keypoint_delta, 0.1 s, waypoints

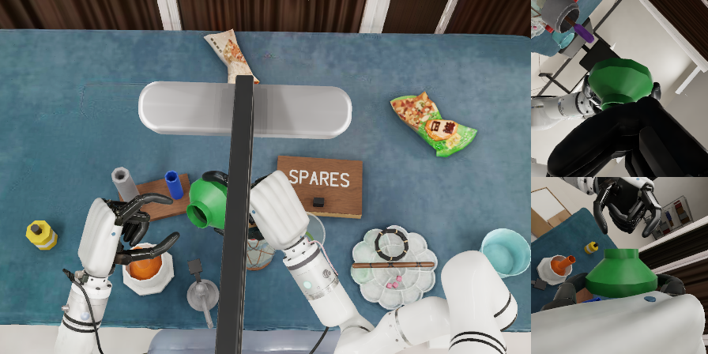R -79 882 356, -92 33 19, -17 -79 58, 85, tips -2 81 136, -11 156 146, -18 70 92, -34 75 80, -51 77 69. L -142 862 323, 97 5 23, -11 -75 65, 50, tips 0 91 126, 16 135 147, 20 69 88, 37 74 78, 53 77 69. Camera 1209, 0 91 42, 100 0 0

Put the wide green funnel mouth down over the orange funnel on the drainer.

R500504500488474500502505493t500499501i500500500 L500500500499494504501505495t500501499i500499500
